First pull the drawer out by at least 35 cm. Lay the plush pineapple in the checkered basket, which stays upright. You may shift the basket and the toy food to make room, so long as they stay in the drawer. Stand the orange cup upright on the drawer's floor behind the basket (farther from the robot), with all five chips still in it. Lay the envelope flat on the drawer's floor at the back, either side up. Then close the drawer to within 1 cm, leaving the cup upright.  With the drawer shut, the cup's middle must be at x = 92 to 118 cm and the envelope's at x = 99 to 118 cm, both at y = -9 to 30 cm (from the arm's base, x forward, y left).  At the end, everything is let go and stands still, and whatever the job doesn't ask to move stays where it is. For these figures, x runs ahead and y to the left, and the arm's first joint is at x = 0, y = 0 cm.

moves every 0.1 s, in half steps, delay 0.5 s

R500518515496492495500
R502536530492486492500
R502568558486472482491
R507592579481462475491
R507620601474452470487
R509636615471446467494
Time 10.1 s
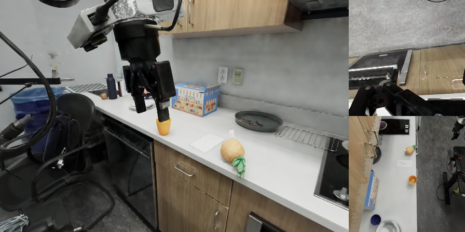C521 R489534332515599496439512578088e386455261

R508646624470442465488
R507650631471442467493
R508652633471442467488
R511652636472442468493
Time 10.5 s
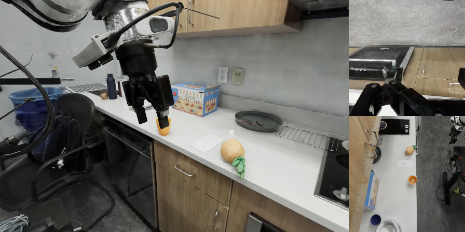C521 R488543339523597492430522568078e390454264

R514652642472442470488
R516654652475442471493
R517656655476444473488
R518656653472446470493
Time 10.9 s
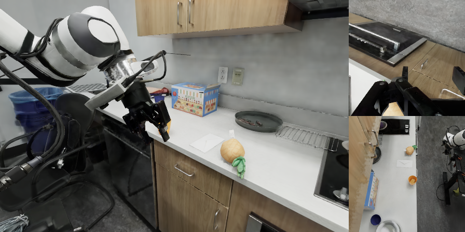C521 R488563356545588486421547539065e401450279

R516656654474448468488
R513658655473446466493
R514646642476452469490
R516634628479456470495
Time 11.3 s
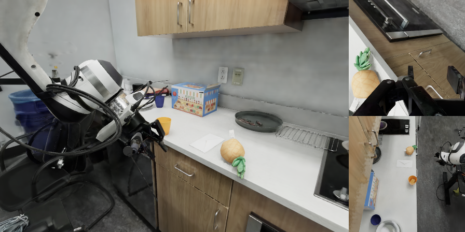C521 R488584373564576491424565503051e420453299

R519604603484466476494
R519576581487474479500
R519540555492484486500
R517514536495492489500
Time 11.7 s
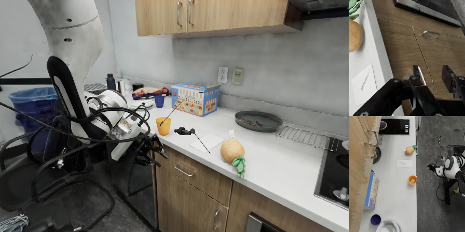C521 R488605392576564502439574471037e439467321

R516496524497496493500
R516488517498496494500
R514488514498496494500
R511490511498498494500
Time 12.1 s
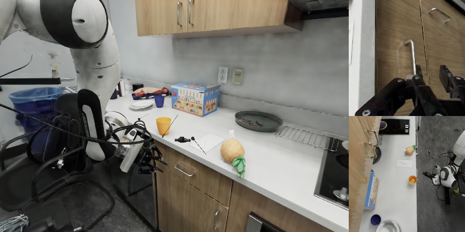C521 R488622405582557511453576456031e445483336

R509492507
R504494505
hold
hold
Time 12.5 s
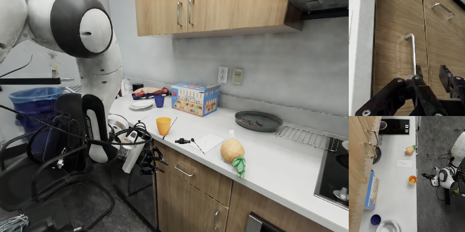C521 R489624407582556512455576454031e445486339

hold
hold
hold
R520512502
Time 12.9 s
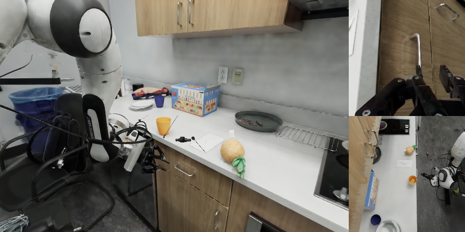C521 R490622408583554512457577453031e445486339

R541522505
R564534508
R577544513
R578552515
R572556518501498508500
R561554516501498508500
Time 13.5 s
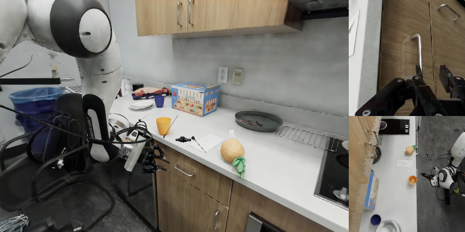C521 R491622408584553512457577453031e445487339

R552550515501498508500
R530538516503498507500
R514526514503496507500
R503518512503496507500
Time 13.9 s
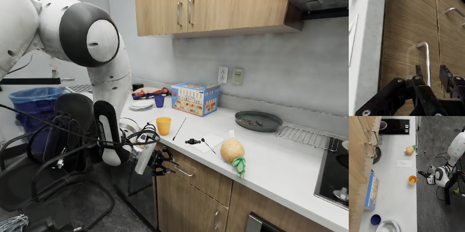C521 R502626409585551511459578453031e448491340

R498512510501498508500
R497510508501498508469
R496508506501498508469
R499508503501498508472
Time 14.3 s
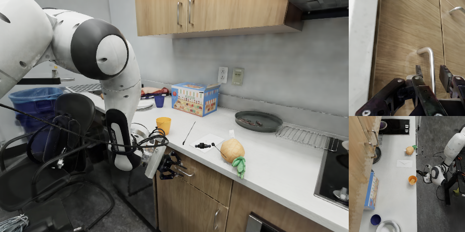C521 R510631410585551510459578453031e452497341

R499506498502500504482
R502500499501500502492
R502500499501500502493
R502500499501500502493
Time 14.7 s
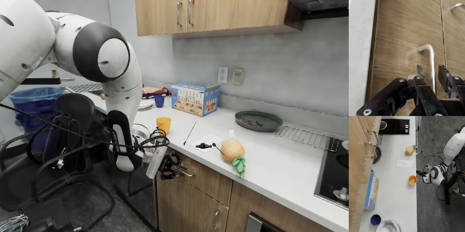C521 R511632411585552511459578452023e453498342

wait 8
R487500484
R474500470
R450500443
R424500417
R401500392
R384500373
R376500363
R372500360
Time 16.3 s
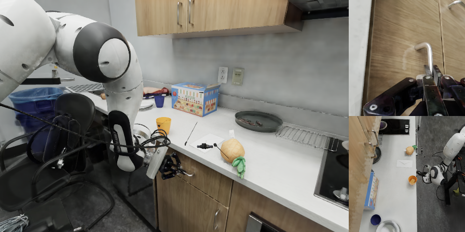C521 R510633411584553512458577452008e453497341

R377500365
R382500372
R400500390
R414500408
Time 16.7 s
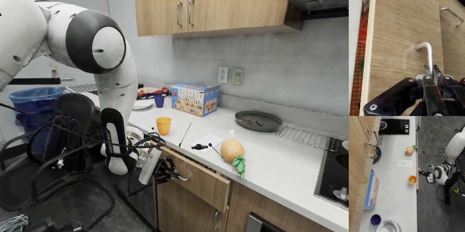C521 R502633402583554513458577452008e451493340

R438500435
R457500455
R470500469
R477500475
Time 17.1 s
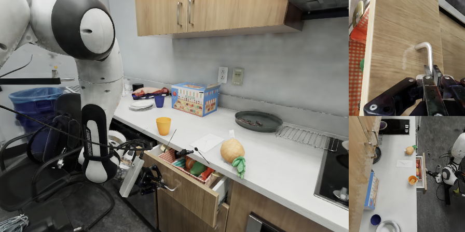C521 R489633388583554513458577452008e446487339

R477500477
R477500477
R477500477
R477500477
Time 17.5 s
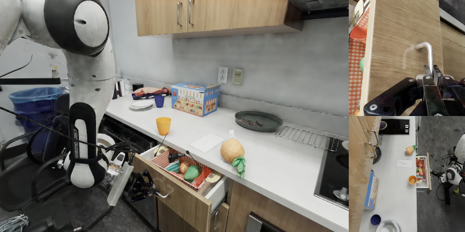C521 R483633381583554513458577452008e444485338

R478500479
R480500478502504499524
R480500478502504499524
R481498480502504499522
R488494488502504499513
R497490493
R501490497
R501490497
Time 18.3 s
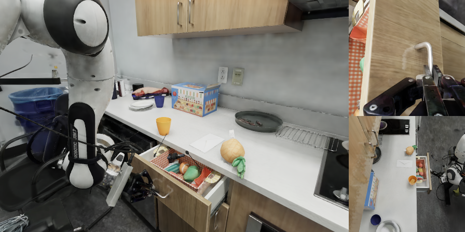C521 R482633380583554513458576451013e444485338

R503490497
R504490498
R504492498
R504492500
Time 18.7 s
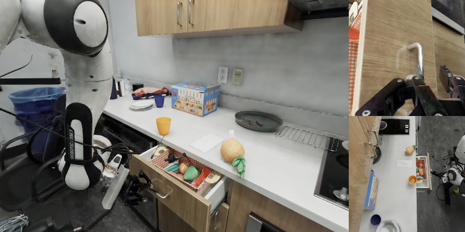C521 R480634378583555512456576452031e443485339

R503494501
R483482501
R463470500
R454442500508514510500
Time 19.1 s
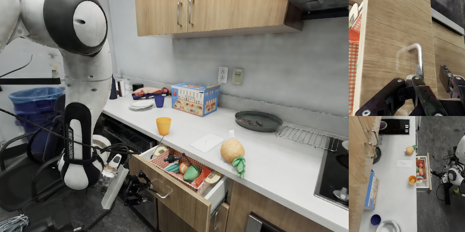C521 R479634378583555512456576453031e443484339

R455418501514530518500
R483402507524548531500
R509396511531560543500
R534398514534568551500
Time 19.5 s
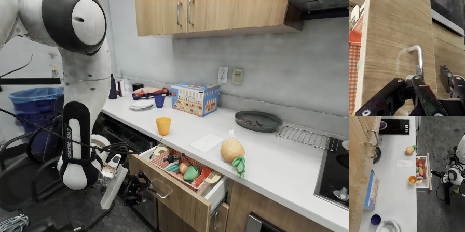C521 R479633377583555511456576453031e442483338

R545398514536570554500
R549406525536570556500
R550412538538568556500
R560428560538566554495
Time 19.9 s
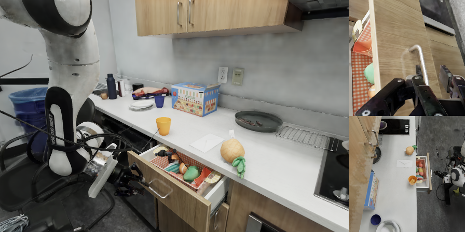C521 R472623377580560501443576468031e438475332

R571442577539566551495
R590470606539566551500
R608496630539564551500
R595548619532548541500
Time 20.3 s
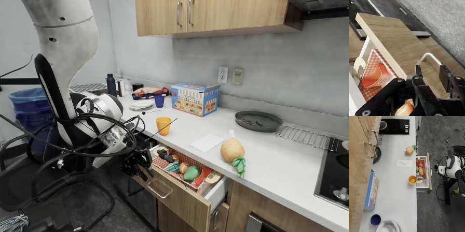C521 R478607377555582483419557514031e437462316

R575594597524534531500
R541622557514516522500
R515624531508508514500
R499590509508504508500
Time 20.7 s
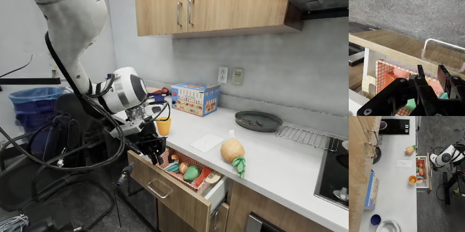C521 R486598384531594483420535549026e439461310

R496552495507500501500
R496524491506498498500
R498510484504498494500
R494504476504498494500
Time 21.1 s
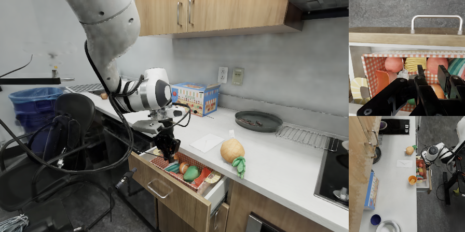C521 R493606393514598488427518566026e450468314

R492498471504498494500
R468500444502498495500
R447500420
R422500392
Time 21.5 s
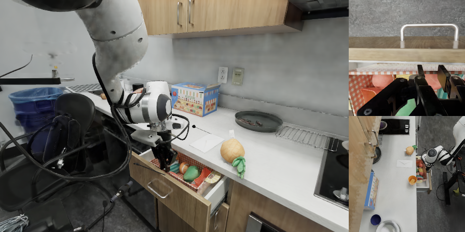C521 R489614392509599489428514568026e454472316

R403500371
R389500358
R384500351
R385500355
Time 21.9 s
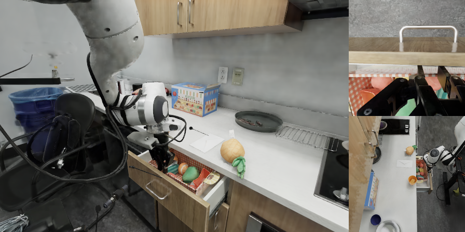C521 R487614390510599491427514568026e452470314

R390500362
R407498381
R421496399
R442494424
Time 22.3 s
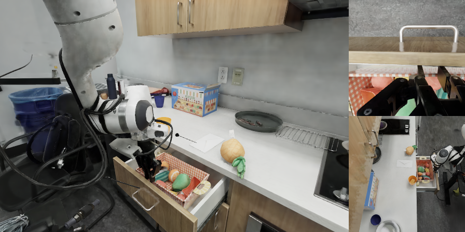C521 R474614376511599491428514567026e444463310

R457492444505498496500
R478490472507496495500
R492490492507496495500
R500490506507496495500
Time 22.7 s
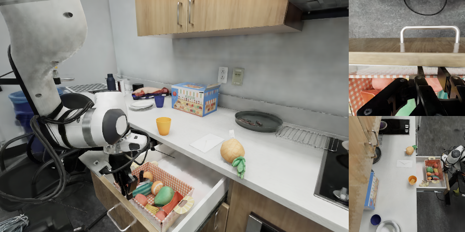C521 R458615357510599489428514568026e433456304

R506492515506496498500
R505494517506496498500
R505494517506496498500
R505494517506496498500
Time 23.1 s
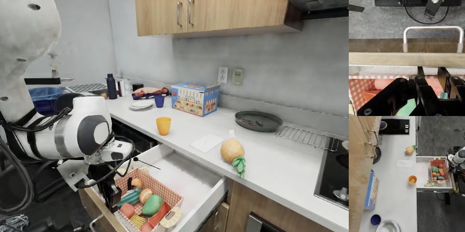C521 R451615347510599488428515568026e427453300

R505496513
R504496509
R504498505
R503500503
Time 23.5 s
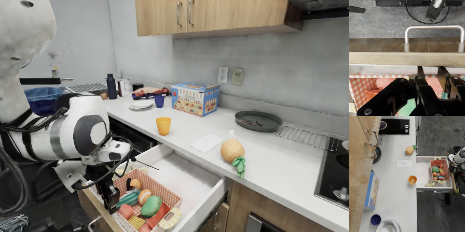C521 R450615347511599489428516568026e425453299

hold
hold
R503482503
R507464506
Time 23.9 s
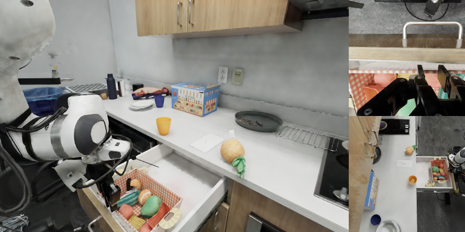C521 R451614348512599491428515567026e425453299

R521436513501496502506
R536414513499490503506
R568420522502478506523
R594434534505470511519
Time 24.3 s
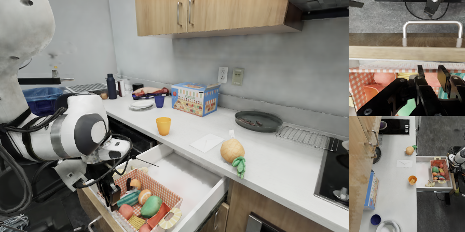C521 R451614348512599491428515567026e424452299

R604458537506468515529
R600482538504470520520
R577500533502474521517
R556512531500478522507
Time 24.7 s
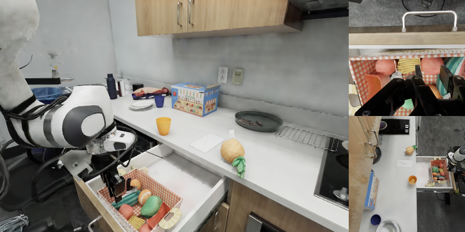C521 R456605353511599495427512567035e418451295

R530518520499486518506
R512520512498490516500
R500518504496494512500
R496516500496496512500
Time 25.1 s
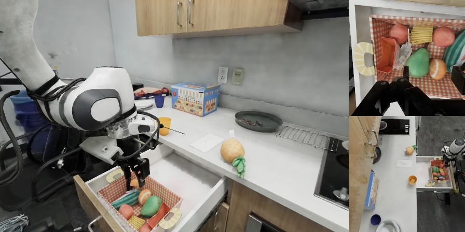C521 R470597357510599501419508558064e416450292

R495514498496496510500
R495514498496496510500
R497512499498496510500
R500510500499498507500
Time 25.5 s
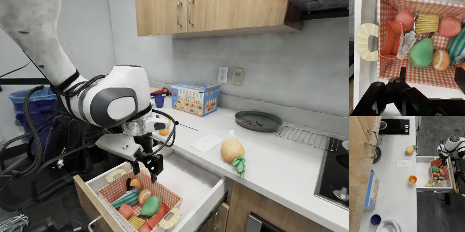C521 R476597361507600502415504553071e421451295

R500506500
hold
hold
hold
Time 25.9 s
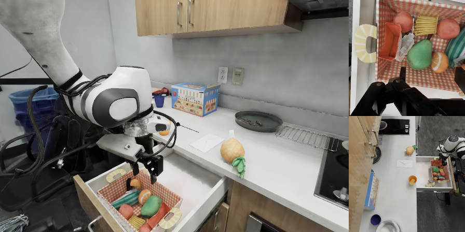C521 R475598360504600501414503552071e423451295

R500496500
R500496500
hold
hold
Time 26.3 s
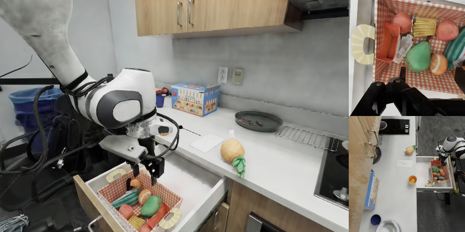C521 R475600361501600501414500551071e425452296

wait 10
R497500497
hold
R501524502500492500500
R505546507500484500500
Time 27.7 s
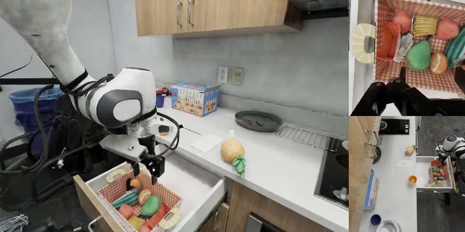C521 R476599361501600501414501551071e425452297

R512580512500474500500
R519610520502466499500
R523624523502470499500
R523630523503474501500
R519624525505484502500
R514616524504490500500
R512608523504496500500
R509604522
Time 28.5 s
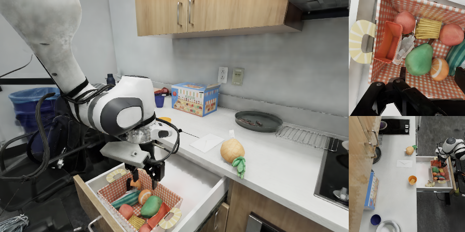C521 R476606360502600499409502542071e430454300

R508596520
R508590518
R507570517
R505552513
